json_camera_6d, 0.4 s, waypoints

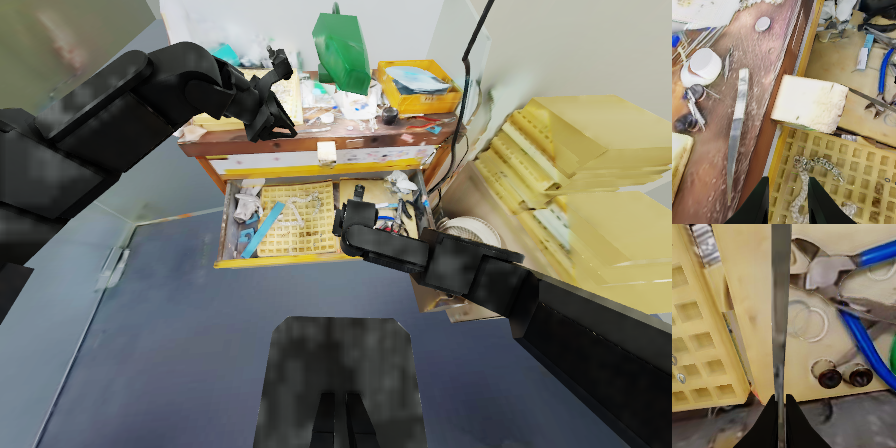R 43 22 558, -3 25 97, 98 18 -2, 4. L -100 -207 410, 58 2 81, 34 91 -26, 20. Base. Camera 567, 0 -52 -85
{"right": {"position": [0.043, 0.022, 0.558], "rotation": [0.176, -0.953, 0.248, 0.984, 0.177, -0.018], "gripper": 0.004}, "left": {"position": [-0.100, -0.207, 0.410], "rotation": [0.742, -0.425, -0.519, 0.335, 0.905, -0.261], "gripper": 0.020}, "base": [0.000, 0.000, 0.000]}

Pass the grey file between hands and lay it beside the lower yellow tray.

{"right": {"position": [0.040, 0.008, 0.549], "rotation": [0.159, -0.964, 0.215, 0.987, 0.163, -0.001], "gripper": 0.000}, "left": {"position": [-0.100, -0.207, 0.410], "rotation": [0.742, -0.424, -0.519, 0.335, 0.905, -0.261], "gripper": 0.022}, "base": [0.000, 0.000, 0.000]}
